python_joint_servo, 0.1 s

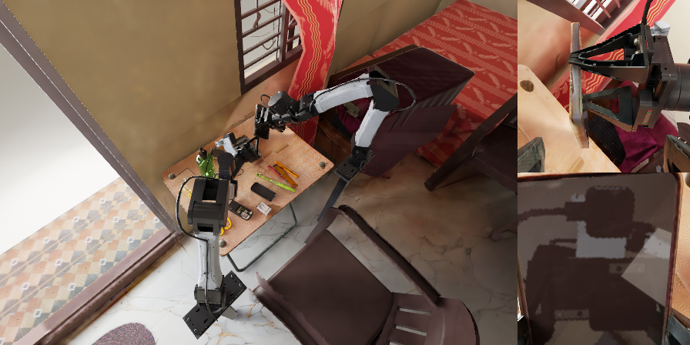R joints 37 91 57 -12 20 76, 371 -191 141, 73 13 -67, -46 -63 -63, 77. L joints -48 126 63 65 23 -46, 326 -70 159, 31 -95 4, -68 -20 71, 71. Camera -152 353 946, 38 -37 -85, -70 -71 0
right.servo_j([0.648, 1.581, 0.995, -0.207, 0.349, 1.335])
right.gripper.move(0.077)
left.servo_j([-0.846, 2.197, 1.100, 1.138, 0.409, -0.801])
left.gripper.move(0.071)

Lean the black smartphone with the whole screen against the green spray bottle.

right.gripper.move(0.036)
left.servo_j([-0.848, 2.221, 1.108, 1.081, 0.381, -0.809])
left.gripper.move(0.070)
